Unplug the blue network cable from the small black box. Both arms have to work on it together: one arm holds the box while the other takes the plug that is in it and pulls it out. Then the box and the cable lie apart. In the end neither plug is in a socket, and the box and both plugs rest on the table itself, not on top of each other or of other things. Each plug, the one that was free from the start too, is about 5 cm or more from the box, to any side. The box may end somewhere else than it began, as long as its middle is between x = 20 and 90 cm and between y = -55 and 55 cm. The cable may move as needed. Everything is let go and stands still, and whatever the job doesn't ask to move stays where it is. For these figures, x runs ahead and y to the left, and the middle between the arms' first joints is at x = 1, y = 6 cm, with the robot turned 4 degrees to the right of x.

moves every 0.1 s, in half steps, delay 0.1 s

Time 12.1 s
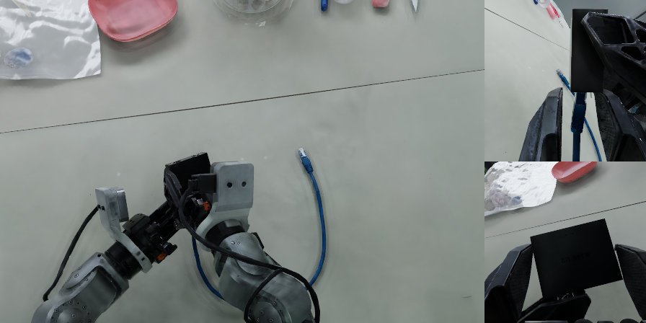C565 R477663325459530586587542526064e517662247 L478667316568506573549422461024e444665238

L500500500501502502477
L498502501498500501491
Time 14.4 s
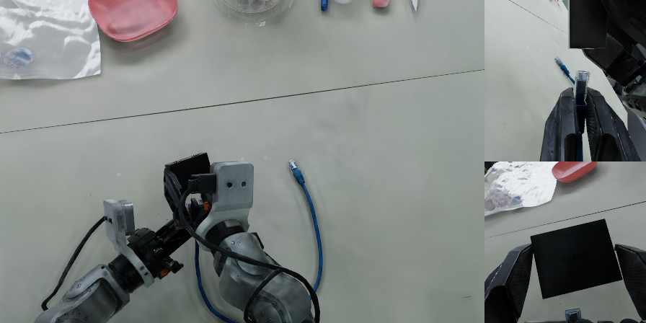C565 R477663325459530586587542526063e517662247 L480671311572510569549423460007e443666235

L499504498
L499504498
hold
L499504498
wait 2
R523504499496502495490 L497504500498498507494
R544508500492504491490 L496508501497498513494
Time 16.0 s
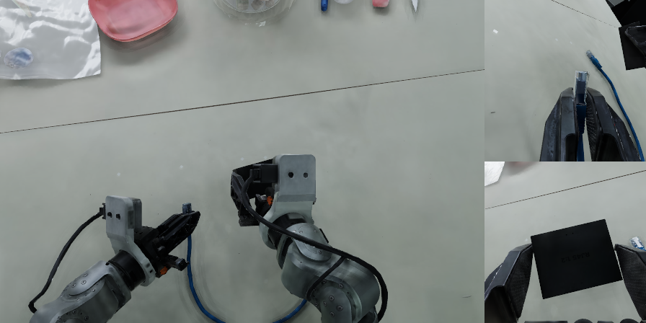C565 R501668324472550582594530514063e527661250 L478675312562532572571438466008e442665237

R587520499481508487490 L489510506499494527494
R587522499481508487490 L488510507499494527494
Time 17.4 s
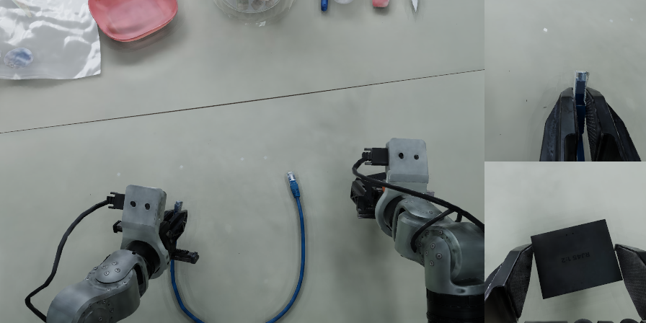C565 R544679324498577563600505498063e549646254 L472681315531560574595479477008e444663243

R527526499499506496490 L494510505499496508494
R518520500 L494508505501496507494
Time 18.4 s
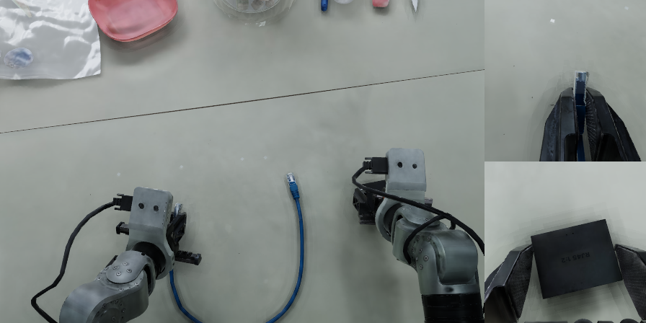C565 R546686325500577563600503497063e549647253 L471685315525562574597486479008e444663243

R519502495 L497500503
R519502495
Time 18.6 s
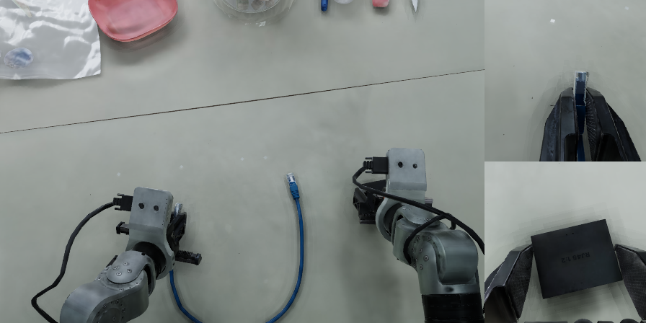C565 R547686325500577563600503497063e549647253 L471685315525562574597486479008e444663243

R519502495
R519502495 L496500501
R519502495 L496500501
R519502495
R515502496
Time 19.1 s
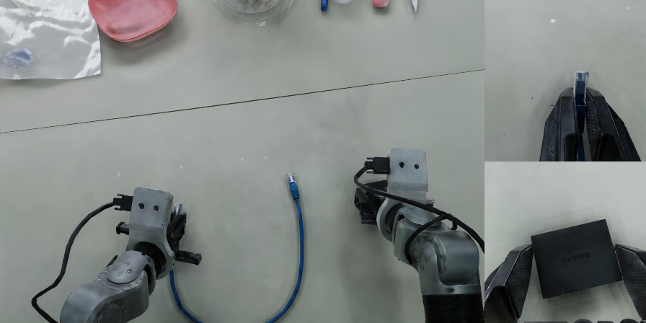C565 R547686325500577563600503496063e549647253 L471685315525562574597486479008e444663243

R510502497
R507502496
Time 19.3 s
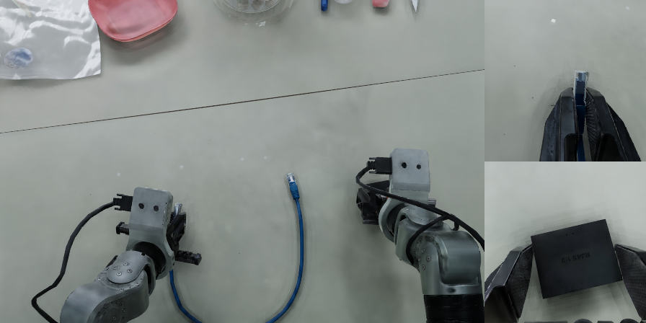C565 R548686324501577563600503495063e549647253 L471685315525562574597487479008e444663243

R507502496
R507502496
R507502496
R506502498
R506502498
R506502498
R506502498
R506502498
R506502498
R506502498
hold
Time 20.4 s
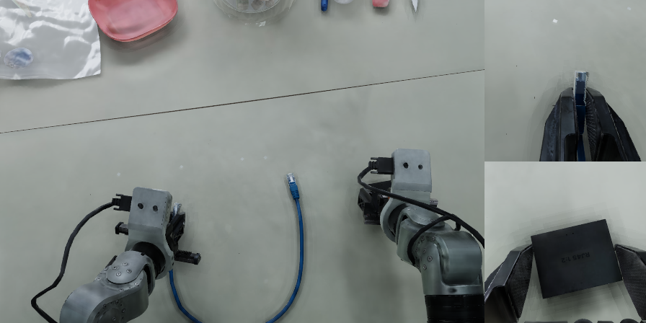C565 R548686324501577563600503495063e550647253 L471685315524562575597487479008e444664243

hold
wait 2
R499502498499500498523 L500500500498500501530
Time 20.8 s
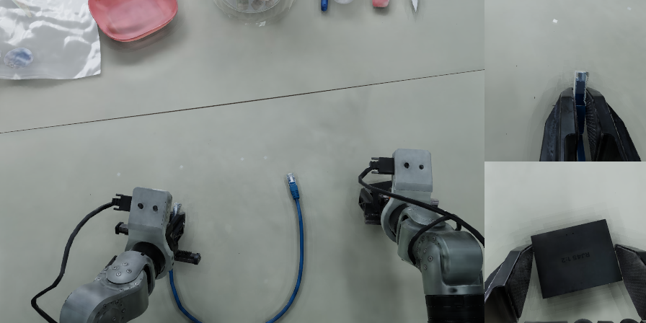C565 R549686324501578563600503495063e550647253 L471685315524562575597487479008e444664243

R499500498500500500523 L500500500498500501530
R498500501500500500518 L503500500498502501521
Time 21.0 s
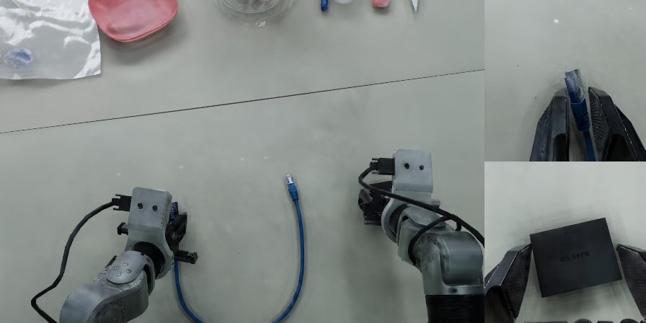C565 R549687324502578562600502494074e550647253 L470685315524562575597487480024e444664243

R495496504 L504498502
R495496504 L504498502
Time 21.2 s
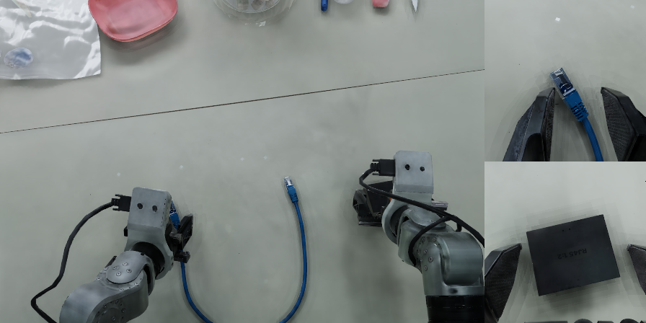C565 R549687324502578562600502494084e550647252 L470685315523563574597487480036e445663243

R495496504
R495496504
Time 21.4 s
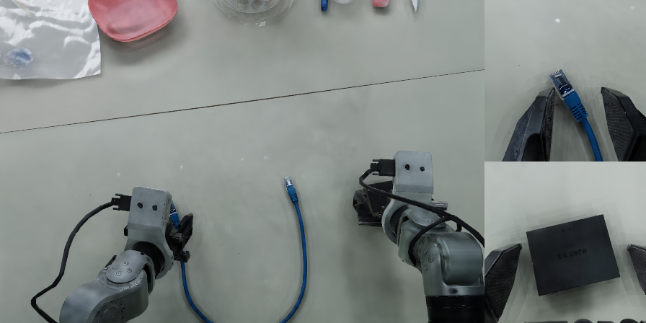C565 R549687324502578562600502494084e550647252 L470685315524563574597487480036e445663243

R494484499506498501500 L501488494504500499500
R495472494511498501500 L497478487509500498500
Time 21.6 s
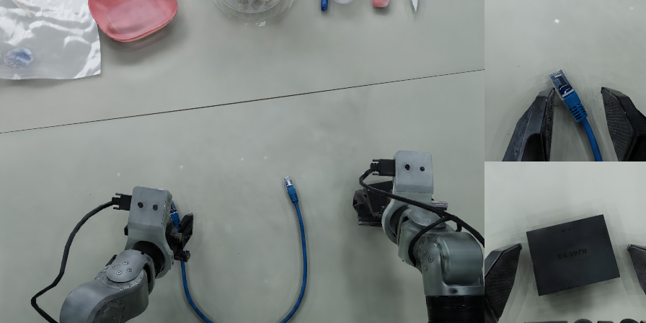C565 R550687323503578562600502494084e550647252 L471685315524562574597487480036e445663243

R491450486521498501500 L494460477519498495500
R489428486530498502500 L492448471523496494500
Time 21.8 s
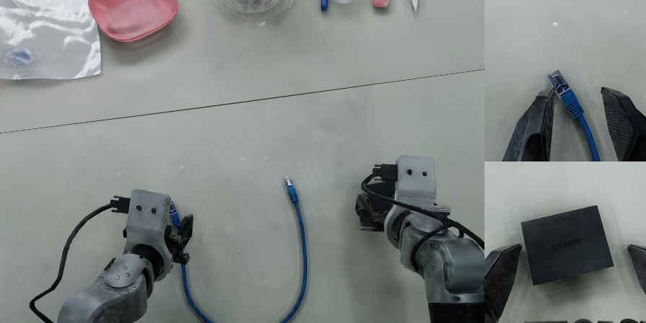C565 R550686321504578563600501493084e551648250 L470683314524560576597487479036e444664241

R486416486534498501500 L492438468528496493500
R485414484535496502500 L493432469529498492500
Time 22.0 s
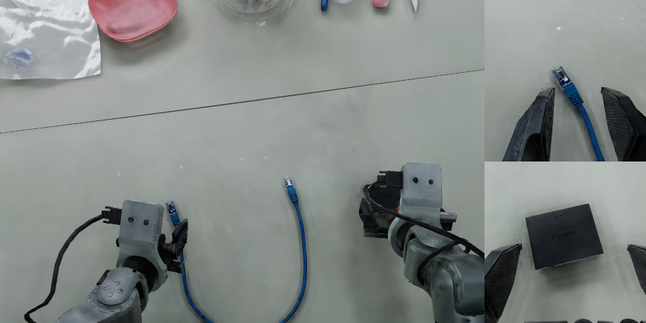C565 R551681319505573568600500493084e552649245 L469679311523554581597488480036e443665237

R485438494525496503500 L496454480519500495500
R487460503515496503500 L502476490510500497500
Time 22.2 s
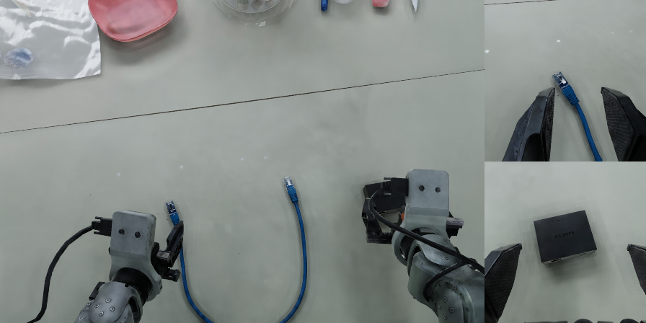C565 R550676317505567574600500494084e553650242 L468674309524547585597488480036e442666233

R489480509508498504500 L503494497
R489486506505498503500 L502500496
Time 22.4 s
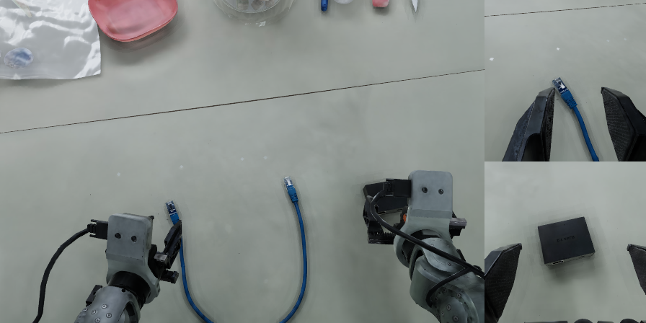C565 R550674317504565576600501494084e553650241 L468672308524545586597488479036e442666233

R492488506
R489488506
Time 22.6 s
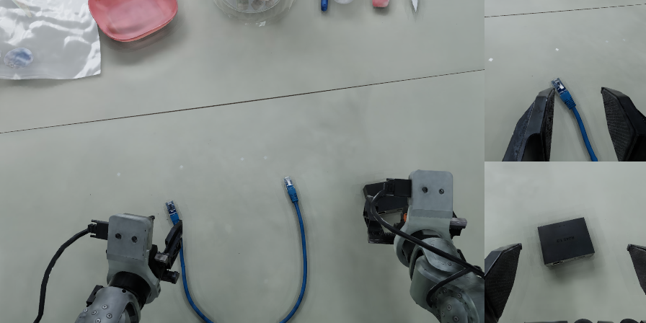C565 R550673317504565576600501494084e553650241 L468672308524545586597488479036e442666233

R489488506
R489490506
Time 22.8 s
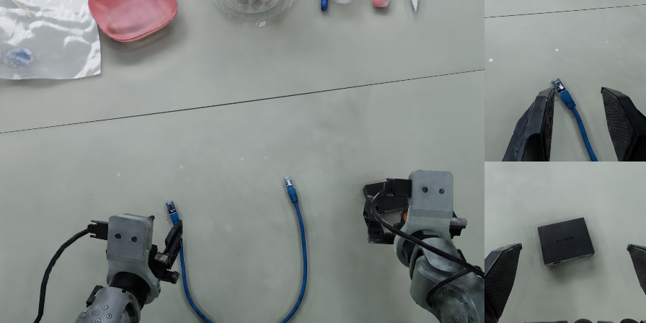C565 R550673317504565576600501494084e553650241 L468672308524545586597488479036e442666232

R489490506505498503500
R489488506
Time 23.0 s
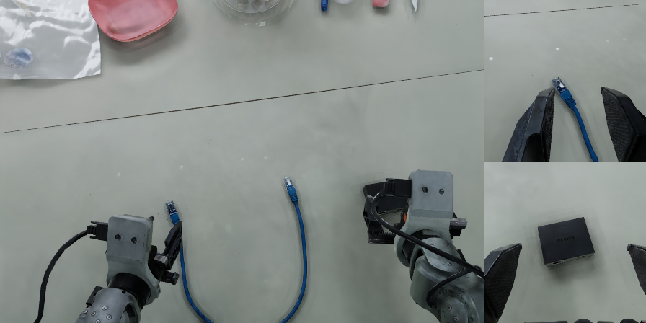C565 R550673317504565576600501494084e553650241 L468672308524545586597488480036e442666232

R491488508
R492488506
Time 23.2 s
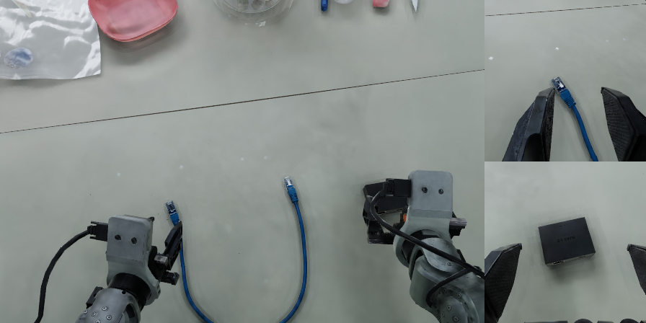C565 R550673317504565576600501494084e553650241 L468672308524545586597487480036e442667232

R492490506
R492490506
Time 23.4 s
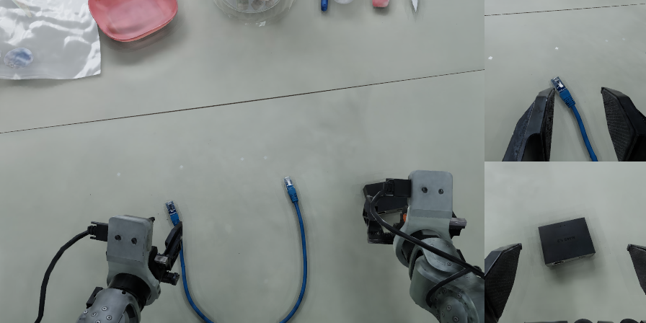C565 R550673317504565576600501494084e553650241 L468672308524545586597487479036e442667232

R492488506
R492490506
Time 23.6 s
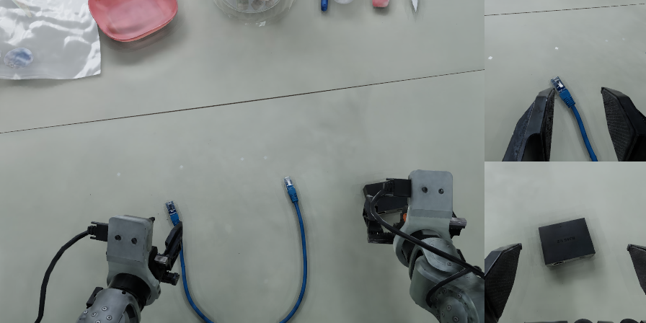C565 R550673317504565576600501494084e553650241 L468672308524545586597487479036e442667232

R492490506
R492490506
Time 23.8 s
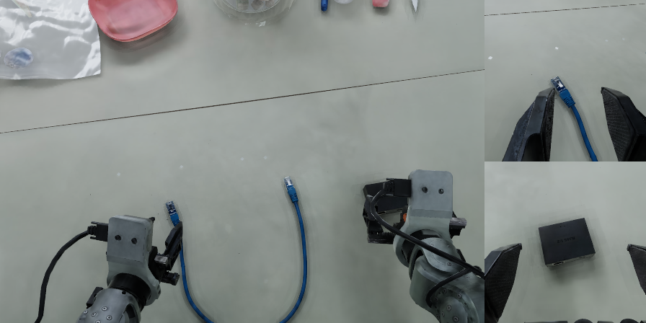C565 R550673317504564576600501494084e553650241 L468672308524545586597487479036e442667232

R492490506
R492490506
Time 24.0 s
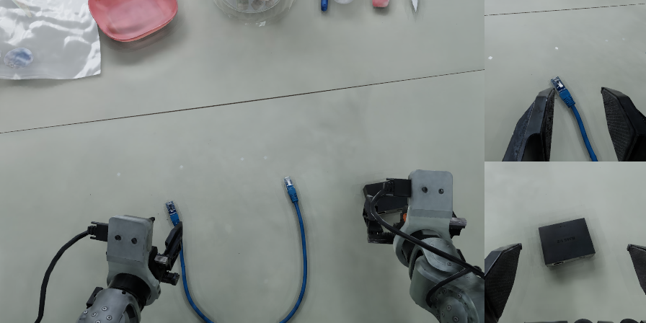C565 R550673317504564576600501494084e553650241 L468672308524545586597487479036e442667232

R494490505
R493492504
